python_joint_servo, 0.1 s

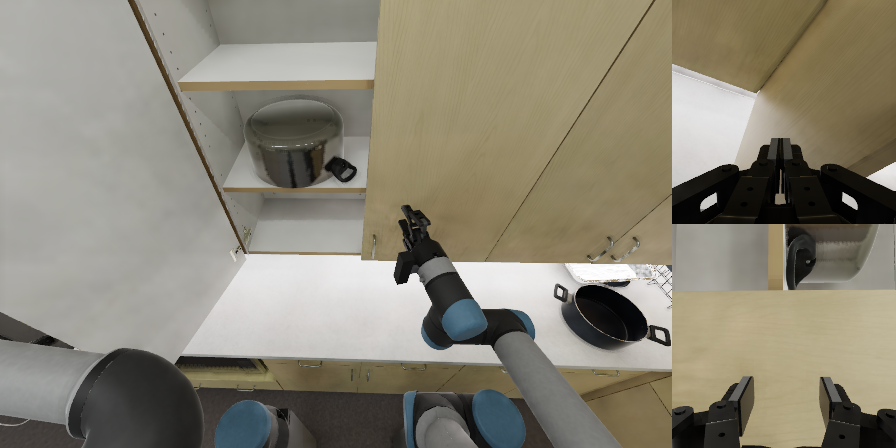R joints -183 -119 144 -205 -76 -90, 396 -119 660, 98 19 0, 0 0 100, 45. L joints -98 -92 88 -45 -146 98, 120 637 637, 77 -48 -42, -19 -81 56, 1. Camera -83 62 1161, 68 0 -73, -3 -100 -2
right.servo_j([-3.201, -2.085, 2.518, -3.573, -1.324, -1.575])
right.gripper.move(0.045)
left.servo_j([-1.714, -1.606, 1.536, -0.783, -2.548, 1.711])
left.gripper.move(0.001)

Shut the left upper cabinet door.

left.servo_j([-1.726, -1.588, 1.535, -0.739, -2.567, 1.713])
left.gripper.move(0.000)
